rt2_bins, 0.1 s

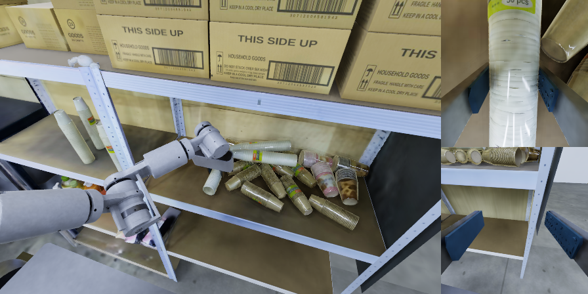R 303 -333 -29, 95 17 -27, 17 -98 0, 77. L 645 228 29, 34 0 -94, 2 -100 0, 45. Base. Head 17 39. Camera 56 16 684, 74 24 -63, 31 -95 0

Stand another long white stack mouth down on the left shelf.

0 128 128 128 128 128 128 48 128 132 132 126 123 127 151 128 128 128 128 128
